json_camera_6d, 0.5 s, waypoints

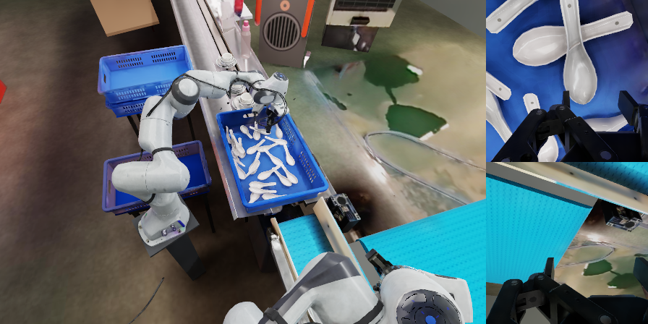R 368 277 599, 42 25 87, -59 -65 47, 88. L 149 -195 1405, -7 58 81, 27 -77 58, 59. Camera 1051, 0 -59 -81
{"right": {"position": [0.368, 0.277, 0.599], "rotation": [-0.688, 0.716, 0.121, -0.594, -0.650, 0.473], "gripper": 0.088}, "left": {"position": [0.149, -0.195, 1.405], "rotation": [-0.961, -0.258, 0.101, 0.268, -0.773, 0.576], "gripper": 0.059}}

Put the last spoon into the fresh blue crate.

{"right": {"position": [0.368, 0.277, 0.599], "rotation": [-0.688, 0.716, 0.121, -0.594, -0.650, 0.473], "gripper": 0.088}, "left": {"position": [0.119, -0.265, 1.309], "rotation": [-0.957, -0.266, 0.119, 0.285, -0.773, 0.566], "gripper": 0.059}}
